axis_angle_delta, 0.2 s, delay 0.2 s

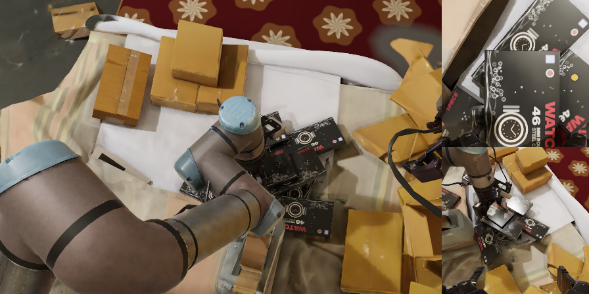R 510 -355 403, 19 33 -93, 87 -50 0, 87. L 544 -84 73, -4 -18 -98, 92 38 -10, 81. Camera 119 -44 1271, 38 4 -92, 11 -99 0

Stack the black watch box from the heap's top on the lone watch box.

right position: 0.0 0.0 0.0; gripper: 8.8
left position: -0.1 0.1 0.0; rotation: 0.97 -0.21 -0.13 0.4; gripper: 4.1
